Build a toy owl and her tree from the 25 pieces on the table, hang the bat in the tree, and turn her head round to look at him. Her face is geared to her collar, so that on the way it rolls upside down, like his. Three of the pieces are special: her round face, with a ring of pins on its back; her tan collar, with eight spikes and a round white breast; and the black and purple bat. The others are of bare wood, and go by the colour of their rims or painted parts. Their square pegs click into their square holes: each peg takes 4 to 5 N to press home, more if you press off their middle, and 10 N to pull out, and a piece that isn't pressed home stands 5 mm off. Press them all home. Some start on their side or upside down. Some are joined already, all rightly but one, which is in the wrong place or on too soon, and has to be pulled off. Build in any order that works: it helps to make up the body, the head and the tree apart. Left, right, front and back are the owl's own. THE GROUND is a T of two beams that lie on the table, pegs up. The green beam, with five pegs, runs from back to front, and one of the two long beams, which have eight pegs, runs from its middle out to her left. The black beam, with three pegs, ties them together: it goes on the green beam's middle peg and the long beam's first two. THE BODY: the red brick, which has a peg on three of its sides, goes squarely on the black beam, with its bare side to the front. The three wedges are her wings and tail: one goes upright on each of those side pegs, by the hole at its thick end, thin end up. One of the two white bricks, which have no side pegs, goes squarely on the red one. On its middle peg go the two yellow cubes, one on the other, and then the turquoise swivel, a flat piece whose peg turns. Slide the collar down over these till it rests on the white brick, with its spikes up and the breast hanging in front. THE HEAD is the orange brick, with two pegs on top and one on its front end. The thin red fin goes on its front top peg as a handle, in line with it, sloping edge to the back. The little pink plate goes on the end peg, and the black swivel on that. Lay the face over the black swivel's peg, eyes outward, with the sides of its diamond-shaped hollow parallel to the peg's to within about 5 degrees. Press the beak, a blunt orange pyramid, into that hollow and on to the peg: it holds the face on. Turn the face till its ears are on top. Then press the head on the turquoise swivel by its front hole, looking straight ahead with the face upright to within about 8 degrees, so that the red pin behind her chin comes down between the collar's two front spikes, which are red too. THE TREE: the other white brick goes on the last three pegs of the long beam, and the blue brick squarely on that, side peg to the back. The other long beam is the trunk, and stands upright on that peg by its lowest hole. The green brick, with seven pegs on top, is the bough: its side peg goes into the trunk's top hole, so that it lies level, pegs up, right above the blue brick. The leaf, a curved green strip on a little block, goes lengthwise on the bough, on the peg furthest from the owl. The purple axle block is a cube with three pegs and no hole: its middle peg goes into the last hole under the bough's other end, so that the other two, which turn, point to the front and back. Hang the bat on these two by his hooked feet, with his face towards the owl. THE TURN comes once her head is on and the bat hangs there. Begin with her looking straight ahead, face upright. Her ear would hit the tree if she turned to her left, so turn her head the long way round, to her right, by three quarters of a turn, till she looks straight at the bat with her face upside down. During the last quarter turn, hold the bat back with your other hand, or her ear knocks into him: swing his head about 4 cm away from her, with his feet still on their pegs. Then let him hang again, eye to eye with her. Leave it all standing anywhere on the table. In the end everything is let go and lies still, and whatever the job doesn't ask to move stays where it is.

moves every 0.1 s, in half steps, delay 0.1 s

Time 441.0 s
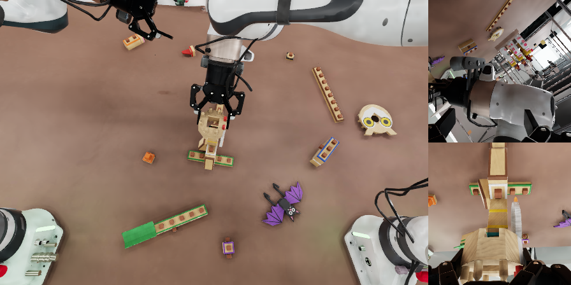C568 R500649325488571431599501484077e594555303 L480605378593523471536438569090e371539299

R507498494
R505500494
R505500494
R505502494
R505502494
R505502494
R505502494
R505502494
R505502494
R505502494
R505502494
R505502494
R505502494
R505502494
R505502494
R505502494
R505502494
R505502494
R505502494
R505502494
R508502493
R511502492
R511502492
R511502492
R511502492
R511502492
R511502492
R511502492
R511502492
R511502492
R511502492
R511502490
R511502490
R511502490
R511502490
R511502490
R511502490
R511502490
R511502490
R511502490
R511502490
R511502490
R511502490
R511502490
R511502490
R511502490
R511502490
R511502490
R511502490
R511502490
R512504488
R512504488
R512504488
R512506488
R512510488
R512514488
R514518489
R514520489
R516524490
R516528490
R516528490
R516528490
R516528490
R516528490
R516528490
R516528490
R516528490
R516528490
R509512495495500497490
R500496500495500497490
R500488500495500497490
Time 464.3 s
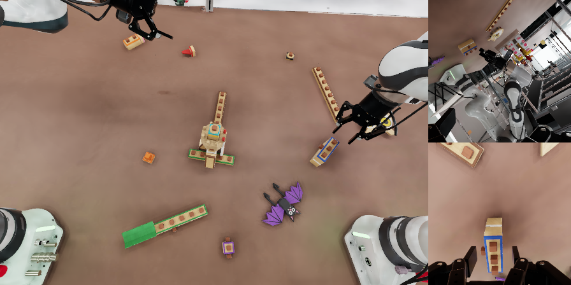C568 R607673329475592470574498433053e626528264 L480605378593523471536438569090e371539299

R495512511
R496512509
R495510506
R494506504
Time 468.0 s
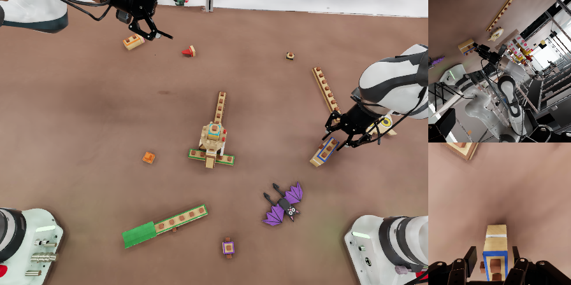C568 R604685328474592471574500432053e624530274 L480605378593523471536438569090e371539299

R502510496
R501506498
hold
hold
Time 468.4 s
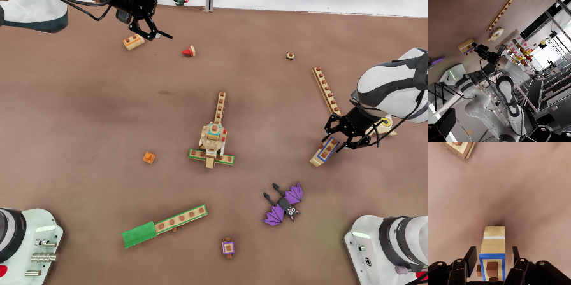C568 R604687327475592471574500433053e624530274 L480605378593523471536438569090e371539299

R501498503500500500460
R501498503500500500460
R501498503500500500460
R501498503500500500465
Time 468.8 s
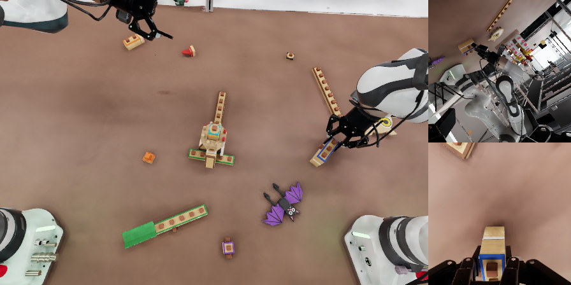C568 R604687327475592471574500433033e624530275 L480605378593523471536438569090e371539299

R499498502500500500468
R501498503500500500468
R501498503500500500468
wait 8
R501494503 L505510489505504504463
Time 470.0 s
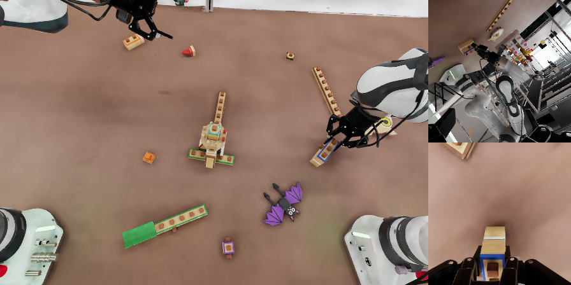C568 R604687327475592472574500433032e624530274 L480605378593523471536438569090e371539299

R501490503 L509518480509508509463
R501476503 L520542457522520519465
R501464503 L526564435535530530482
R494446504499500502490 L532582413552544540500
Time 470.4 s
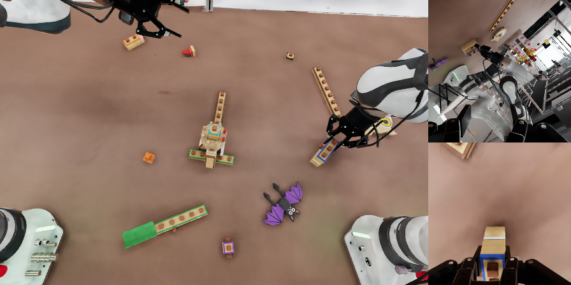C568 R604687327475592472574500433032e624530274 L483608375591527468541436565054e372539299

R488430503497502505490 L534590403565554546500
R465414508494506517490 L532584404574560546500
R446406512490512526490 L527574411579564544500
R410400522485520542490 L518558424583566539500
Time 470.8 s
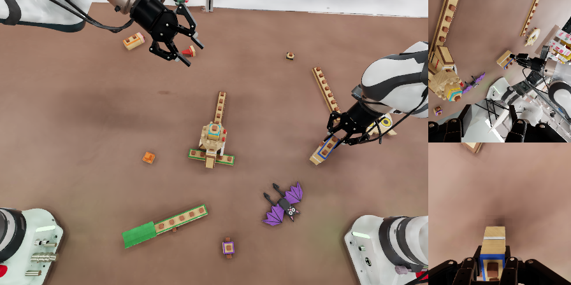C568 R601681327470591471574502432032e624529271 L490621361573555459568433532053e378539297

R387400529483522554490 L512546437584570537500
R369402533480522561490 L510528451587572532500
R363404537478522565490 L513514462586574529500
R360410540475522568490 L521494470586576525500
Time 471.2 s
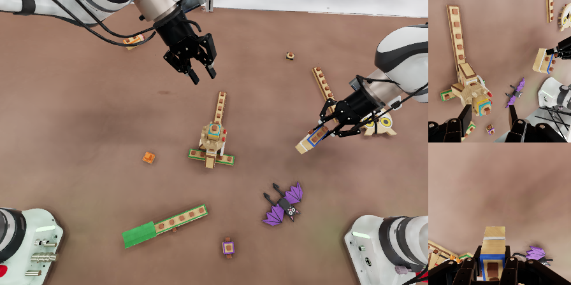C568 R583667331444577470562515423032e624529269 L496629350548581466580444480053e384537291

R361416543472520569490 L525480474585576522500
R361420545470518568490 L536462475585578518500
R361422545470518568490 L542448476585580518500
R361422547470516568490 L550434473584580515500
